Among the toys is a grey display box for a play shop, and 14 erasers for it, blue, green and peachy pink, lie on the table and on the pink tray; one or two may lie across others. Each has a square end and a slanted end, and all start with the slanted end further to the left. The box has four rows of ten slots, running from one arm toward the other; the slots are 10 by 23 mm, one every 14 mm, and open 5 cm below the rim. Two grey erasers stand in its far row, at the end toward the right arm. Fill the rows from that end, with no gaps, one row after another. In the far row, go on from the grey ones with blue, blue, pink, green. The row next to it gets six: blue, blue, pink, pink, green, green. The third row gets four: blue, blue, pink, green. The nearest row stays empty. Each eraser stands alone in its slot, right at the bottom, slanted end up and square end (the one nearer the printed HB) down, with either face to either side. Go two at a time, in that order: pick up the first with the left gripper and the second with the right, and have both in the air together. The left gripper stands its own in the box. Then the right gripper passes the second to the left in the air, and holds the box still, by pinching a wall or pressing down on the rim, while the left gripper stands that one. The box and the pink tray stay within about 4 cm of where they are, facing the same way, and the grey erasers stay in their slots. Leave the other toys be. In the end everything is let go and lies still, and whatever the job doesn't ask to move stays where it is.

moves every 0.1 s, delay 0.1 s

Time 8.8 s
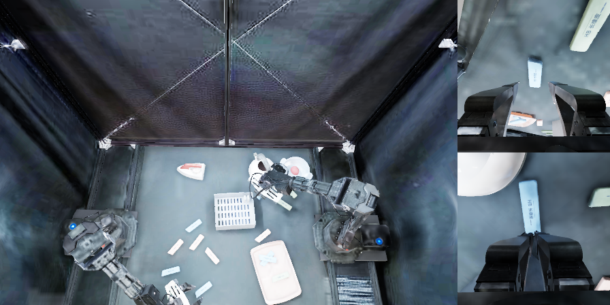C564 R536805345494600503425494565000 L471803248542588523558494419038

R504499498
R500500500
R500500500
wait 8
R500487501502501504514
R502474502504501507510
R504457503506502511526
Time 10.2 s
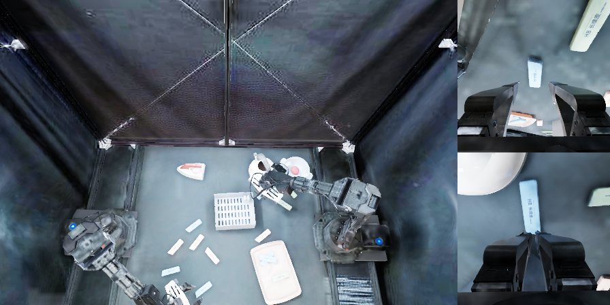C564 R536803344492600504425492565006 L471803248542588523558494419038

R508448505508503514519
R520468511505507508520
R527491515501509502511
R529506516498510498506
